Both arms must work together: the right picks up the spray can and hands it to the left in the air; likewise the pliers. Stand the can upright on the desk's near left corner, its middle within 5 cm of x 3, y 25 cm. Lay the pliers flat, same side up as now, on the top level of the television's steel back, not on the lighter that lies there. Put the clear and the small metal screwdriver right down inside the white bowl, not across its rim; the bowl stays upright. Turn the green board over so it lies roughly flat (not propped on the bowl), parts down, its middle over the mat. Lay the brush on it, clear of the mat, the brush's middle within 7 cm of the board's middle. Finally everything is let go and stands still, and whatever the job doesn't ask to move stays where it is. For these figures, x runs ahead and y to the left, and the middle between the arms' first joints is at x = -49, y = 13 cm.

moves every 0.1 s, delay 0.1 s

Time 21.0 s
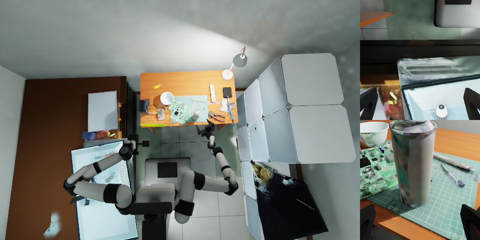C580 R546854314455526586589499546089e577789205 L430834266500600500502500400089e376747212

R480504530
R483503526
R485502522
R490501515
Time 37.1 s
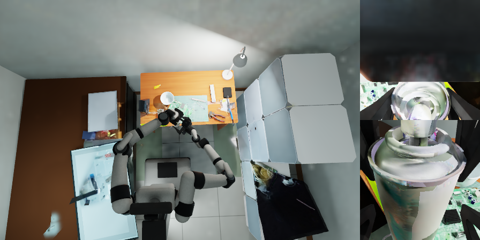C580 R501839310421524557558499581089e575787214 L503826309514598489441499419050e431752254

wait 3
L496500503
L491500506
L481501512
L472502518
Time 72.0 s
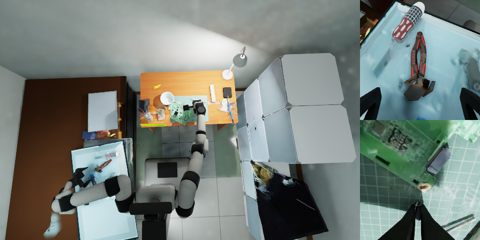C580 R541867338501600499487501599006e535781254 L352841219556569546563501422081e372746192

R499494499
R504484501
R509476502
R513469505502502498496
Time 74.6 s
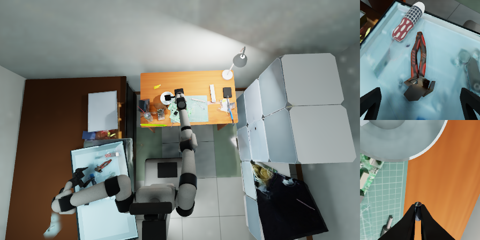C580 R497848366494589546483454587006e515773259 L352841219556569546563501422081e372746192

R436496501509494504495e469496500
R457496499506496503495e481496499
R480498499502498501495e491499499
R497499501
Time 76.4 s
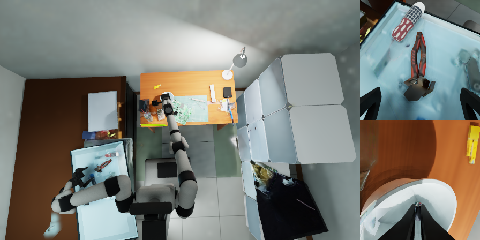C580 R479859362488585552480447582006e506781257 L352841219556569546563501422081e372746192

R500502500501500500514
R500500500501500500510
R500499501501500500508
hold
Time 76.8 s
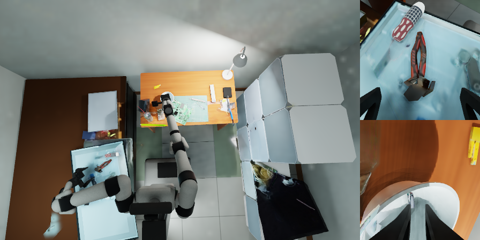C580 R478861361488585551480447583015e506782257 L352841219556569546563501422081e372746192

R499498501
hold
R500495501
R499488504
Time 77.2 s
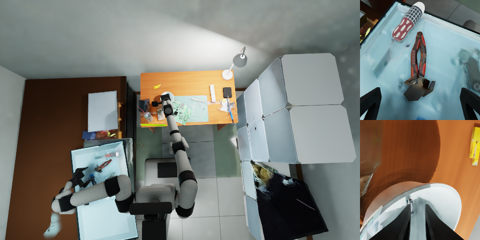C580 R478860361488585551480447583015e506780257 L352841219556569546563501422081e372746192

R498476509
R497468511
R498473509
R498480505
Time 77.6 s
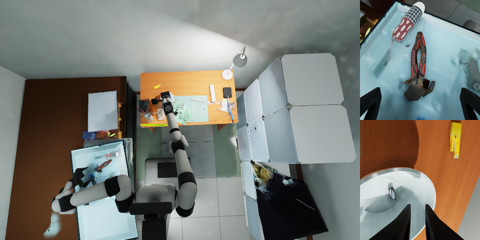C580 R479849365489583554480445581015e505774259 L352841219556569546563501422081e372746192

R497492501
R498500498
R498503497
R499502498
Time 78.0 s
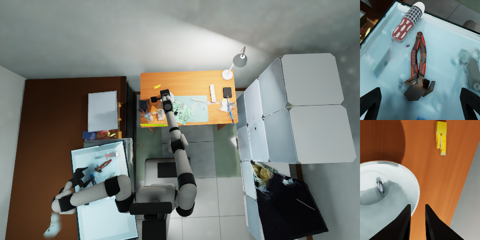C580 R479847366489584554480445581015e505772259 L352841219556569546563501422081e372746192

R498501498
R498501498
R498502498
R499501499
hold
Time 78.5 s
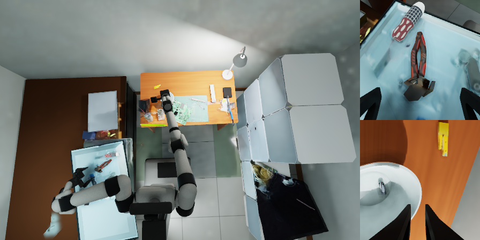C580 R479848366489584553480446582015e505772259 L352841219556569546563501422081e372746192

hold
R508500502499503501500e503502500
R530501506498510503500e511506500
R561503509496520504500e522512499
R592507506493530506500e533518498
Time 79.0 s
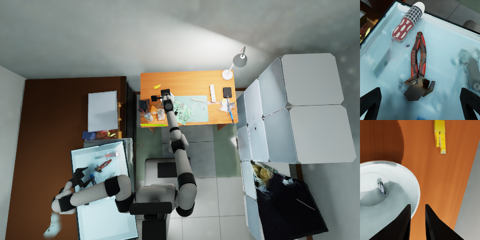C580 R485846368490585552494448585015e509774259 L352841219556569546563501422081e372746192

R610511497491535509500e542522495
R611512486489536511500e546523492
R602509476488534514500e546523488
R586506469488532517500e546521485
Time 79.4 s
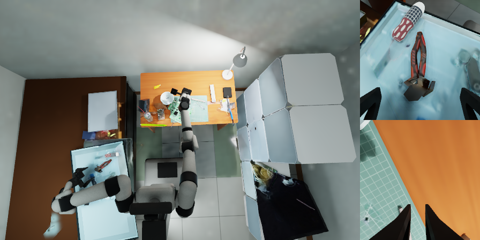C580 R526849363496591541547466581015e524782256 L352841219556569546563501422081e372746192

R570504464489527517500e544517483
R551501463490522518500e541514481
R537498466491516514500e535509483
R525499473493511511500e525506487
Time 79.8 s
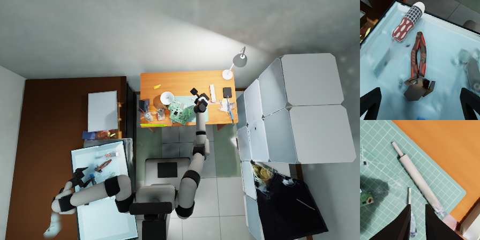C580 R547848350483594530577493564015e539787250 L352841219556569546563501422081e372746192

R513499483496506506500e515503492
R506501492498502502500e506501496
R503501497
hold
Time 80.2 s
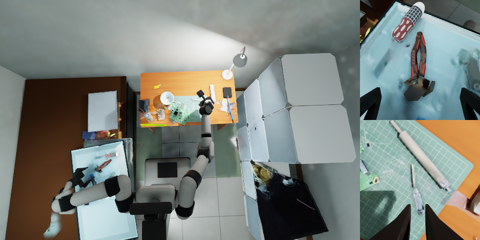C580 R550848346479594528580500560015e545789247 L352841219556569546563501422081e372746192

R501501499
hold
R501503499499498499524
R501505499499496499524
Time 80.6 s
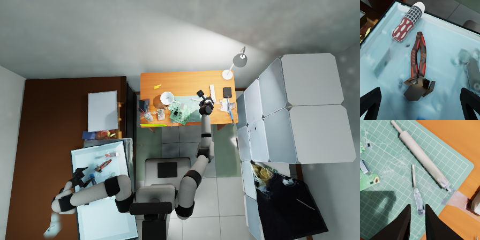C580 R550848346479594527580500560026e545789247 L352841219556569546563501422081e372746192

R501509498500491499513
R501512497500487499500
R503520496500487499500
R505529495499489499500
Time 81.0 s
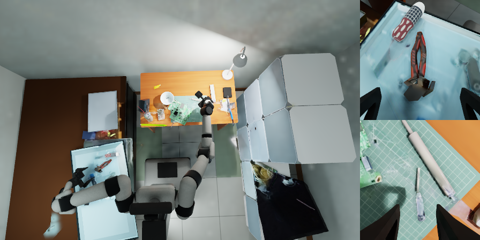C580 R549853345475594524569500573038e544788248 L352841219556569546563501422081e372746192

R503529498499495500500
R500526501
R494514507
R492506507503499499500e485496508
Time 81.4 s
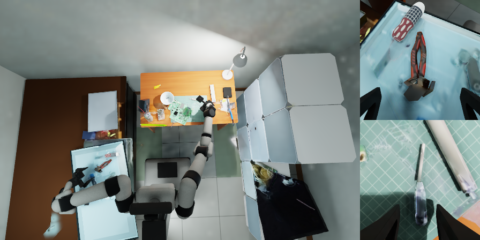C580 R552866342474594520566503575038e540786251 L352841219556569546563501422081e372746192

R494503506
R499504503
R501503502501500500463
R499502501500500500463
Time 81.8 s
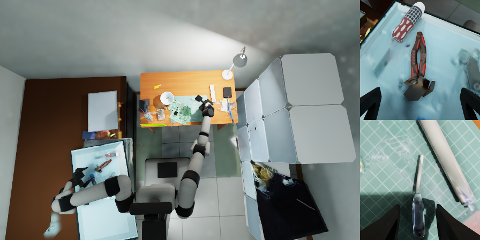C580 R552866344475594523566499575023e536785253 L352841219556569546563501422081e372746192

R498502500499499500478
R497502500499499501490
R497502501500499501490
R499502500500500500490
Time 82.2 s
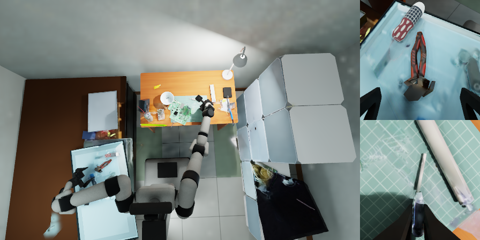C580 R551866344475594523566499575011e535785253 L352841219556569546563501422081e372746192

R499498500
R500494500e506495500
R500484500e511459510
R507477499
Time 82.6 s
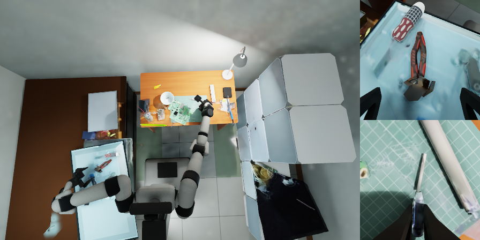C580 R545866343471594520564503577011e536781254 L352841219556569546563501422081e372746192

R515466503501502498490
R513464508503501498490
R502473508503499499490
R501482506
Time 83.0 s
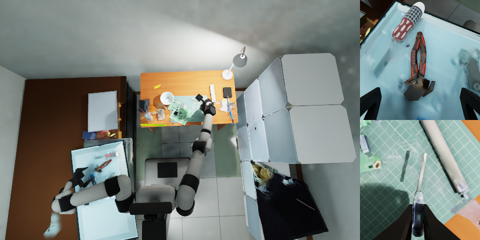C580 R551855343473594521566502575011e536766258 L352841219556569546563501422081e372746192

R500490504
R499497502
R498497504
R498497504
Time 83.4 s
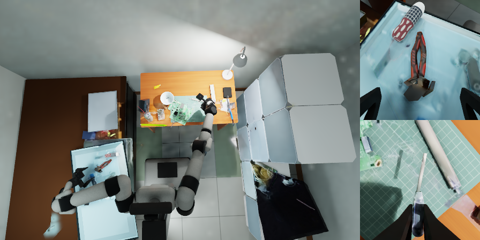C580 R551853343473594521566502575011e535763258 L352841219556569546563501422081e372746192

R498497504
R498498504
R499499503
R500498502
R501498502
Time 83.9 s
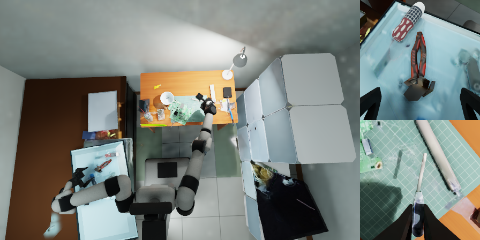C580 R551853343474594521566501576011e535763258 L352841219556569546563501422081e372746192

hold
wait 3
R497498506502501499490e498501500
R486492523507502497490e495506501
R465486540513502496490e490512501
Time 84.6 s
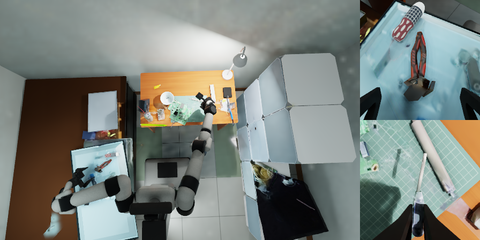C580 R551851348477593527567495574011e534764258 L352841219556569546563501422081e372746192

R437482548517500497490e486517501
R413484541517499500490e483520500
R397489526515498503490e483522498
R390495506511497504490e484522497
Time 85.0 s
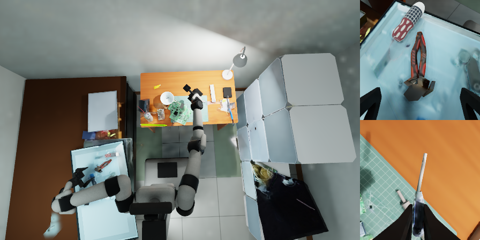C580 R519842366478583551566474570011e529770258 L352841219556569546563501422081e372746192

R395501489506496505490e485520496
R416504480502496504490e488516497
R450505482499497502490e493510497
R482505490e498504499
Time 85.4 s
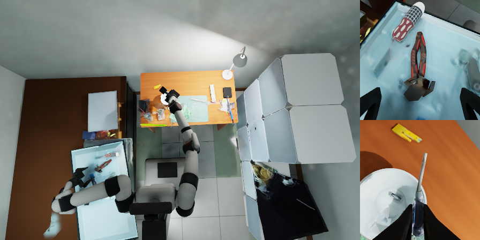C580 R481841362469578554563474573011e524776257 L352841219556569546563501422081e372746192

R503506497
R506505498
R504505498
R504504498
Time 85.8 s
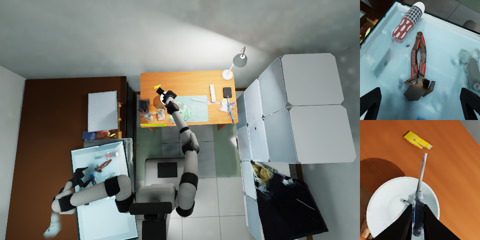C580 R481841361469578554563474573011e523777257 L352841219556569546563501422081e372746192

R504504498
R503503498
R502503498
R501502499
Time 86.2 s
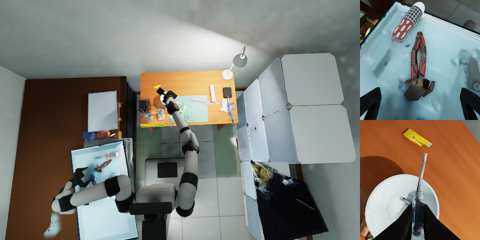C580 R482842361470579554563474573011e523777257 L352841219556569546563501422081e372746192

hold
hold
R501503497
R503505494
R507514489
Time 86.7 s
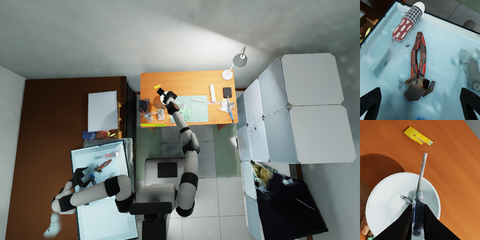C580 R482843360470579553563474573011e525779256 L352841219556569546563501422081e372746192

R509520487
R507523491
R504521497
R499513501
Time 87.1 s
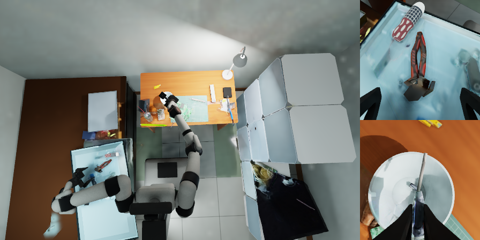C580 R486851356471580553564475573011e528782254 L352841219556569546563501422081e372746192

R495506502
R493501502
R496502502
R498501502501500501514
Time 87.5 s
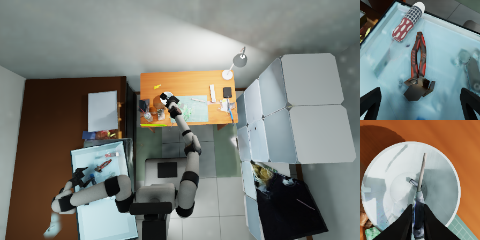C580 R486855356472580553563474573011e526783254 L352841219556569546563501422081e372746192

R497498502501500501510
R497498501501500501508
R497498502
R497497502
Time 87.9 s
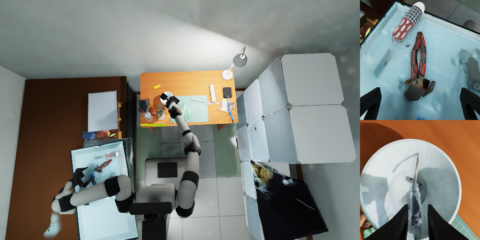C580 R486856356472580553564474573020e526784254 L352841219556569546563501422081e372746192

R498497502
R497492501
R498487501
R500478501
R505472500
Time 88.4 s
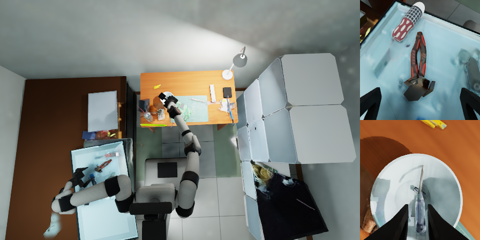C580 R483851356469579553564476573020e527783254 L352841219556569546563501422081e372746192

R506475501
R505482501
R504494499
R504500499
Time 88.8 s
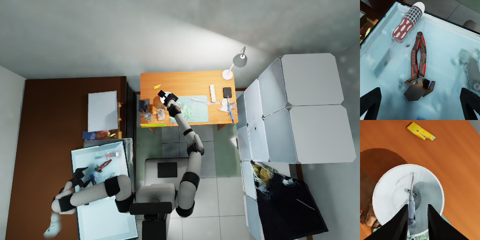C580 R484842357469578554564474573020e530780254 L352841219556569546563501422081e372746192

R503502499
R502502498
R502502498
R502503498
R502502499
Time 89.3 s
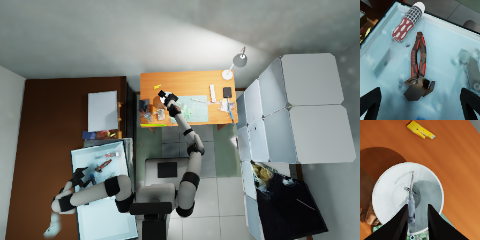C580 R484842357470578554564474573020e531780254 L352841219556569546563501422081e372746192

hold
hold
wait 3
R500503494497497499500e502496501
R505512477489492496500e507486501
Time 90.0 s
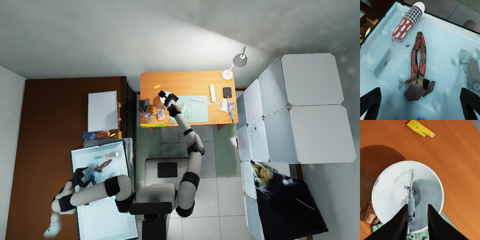C580 R484843355470579553563474574020e532778254 L352841219556569546563501422081e372746192

R517521458479487493500e514474501
R536521450475488491500e517467500
R548514454476493491500e517468498
R539505470484498494500e512477498
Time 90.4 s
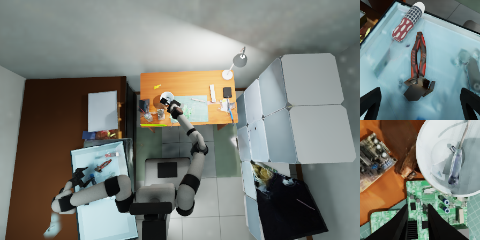C580 R494854335474595518547496588020e536771254 L352841219556569546563501422081e372746192

R517497490494500498500e505489499
R502496499
R496498500
R496499500
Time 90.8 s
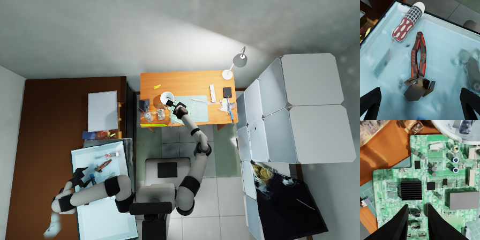C580 R501853332477596514548499588020e539766254 L352841219556569546563501422081e372746192

R496499500
R495498499
R496499500
R498499501
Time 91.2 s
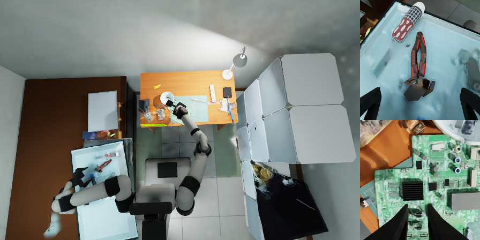C580 R501853332477596513548500588020e539766254 L352841219556569546563501422081e372746192

R497499500
hold
hold
hold
R499503500500499500529
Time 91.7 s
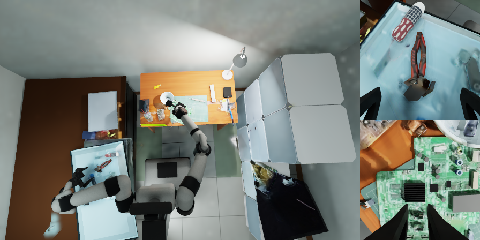C580 R500853332476596513548500588020e538766254 L352841219556569546563501422081e372746192

R497507498500498500529
R494517496500498501516
R493525495500497501500
R496529494
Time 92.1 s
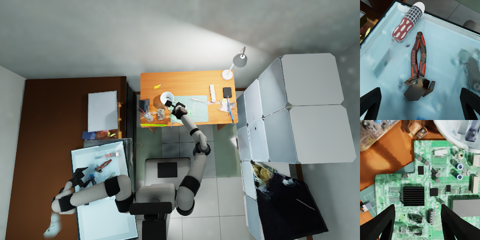C580 R499858332475596513545500589048e537768254 L352841219556569546563501422081e372746192

R498524497
R498515499
R497511499
R498507500
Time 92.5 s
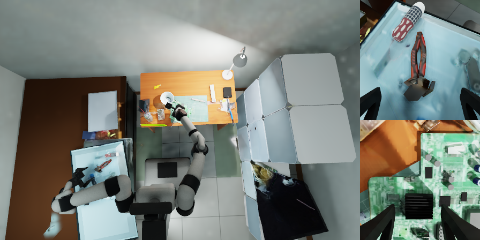C580 R499864331475596512544501590048e535772254 L352841219556569546563501422081e372746192

R499506500
R499504500500500500460
R499503500500500500460
R498502500500500500466
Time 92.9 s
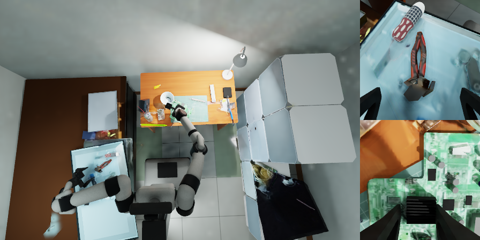C580 R499865331476596512545500589035e534773254 L352841219556569546563501422081e372746192

R499502500500500500466
R499502499500500500466
R503499497
R507496494
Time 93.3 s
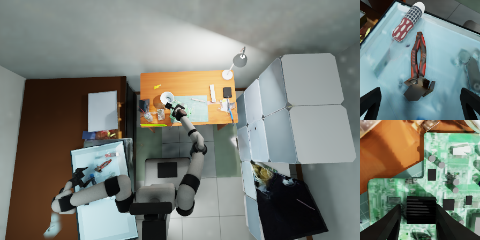C580 R498865331475596512544500590035e535773254 L352841219556569546563501422081e372746192

R514494489500495500490
R526494487500492499490
R532495487501488499490
R530496486501484499490
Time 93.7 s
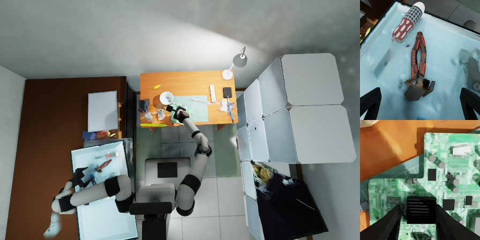C580 R503864325473596509533501594035e543770251 L352841219556569546563501422081e372746192

R528498485500482499490
R529498485500482499490
R529497485500482499490
R529497484500482499490
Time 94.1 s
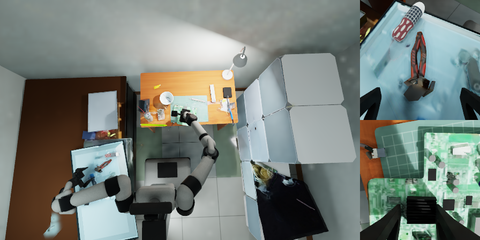C580 R513864319472596502507500600035e551766247 L352841219556569546563501422081e372746192

R528498484500482499490
R528498484500482499490
R525499486500485499490
R523500488499488499490
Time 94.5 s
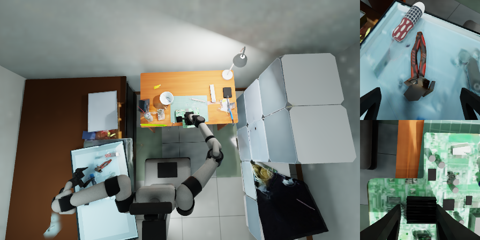C580 R522863313472596495481499598036e556764244 L352841219556569546563501422081e372746192

R517503492499492499490
R511506495500495499490
R506507497
R503506499
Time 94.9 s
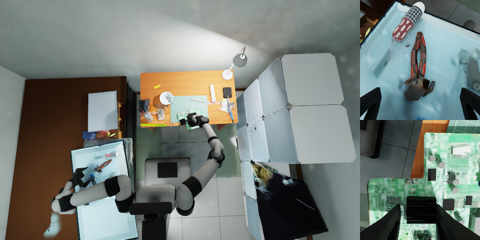C580 R527865310474596492472500596036e557764243 L352841219556569546563501422081e372746192

R501502501500500500514
R502500501500501500514
R502500501500501500513
hold
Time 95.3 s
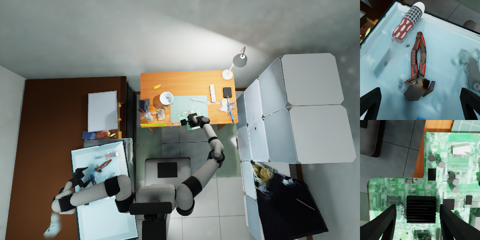C580 R528865311474596492472500596048e557765243 L352841219556569546563501422081e372746192

hold
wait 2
R501494500
R501489499
R499479495502500500485
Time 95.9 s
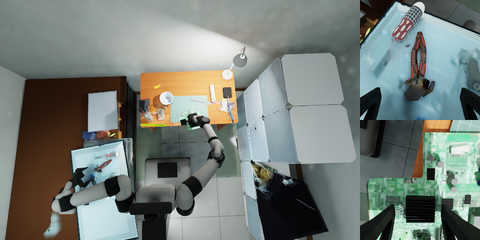C580 R526864311473596492472500596048e558763242 L352841219556569546563501422081e372746192

R504471494504500500485
R509479494511502500492
R511490494517504501500
R510500488517503501500
